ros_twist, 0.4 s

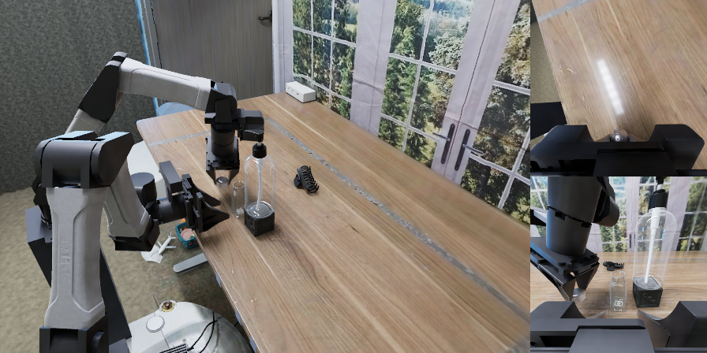R 350 16 36, 100 -5 -4, -5 -100 0, 54. L 400 114 47, 12 44 -89, 91 -40 -8, 31. Camera 97 -627 603, 42 71 -56, 86 -51 0

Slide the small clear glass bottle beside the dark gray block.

right_twist: {linear: {x: -0.075, y: -0.071, z: 0.076}, angular: {x: -0.10, y: 0.45, z: 0.44}}
right_gripper: {position: 0.054}
left_twist: {linear: {x: 0.004, y: -0.001, z: -0.066}, angular: {x: 0.01, y: 0.00, z: 0.07}}
left_gripper: {position: 0.012}
